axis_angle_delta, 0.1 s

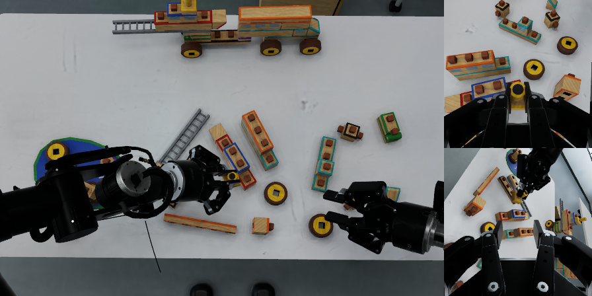R 269 -172 218, 32 81 -49, 69 16 70, 46. L 339 1 131, 18 -68 -71, -96 -27 1, 18. Camera 166 21 1005, 26 0 -97, -1 -100 0

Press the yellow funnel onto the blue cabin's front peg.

right position: 0.0 0.0 0.0; gripper: 4.6
left position: 3.2 -0.2 1.8; rotation: 0.00 -0.05 1.00 7.0; gripper: 0.0
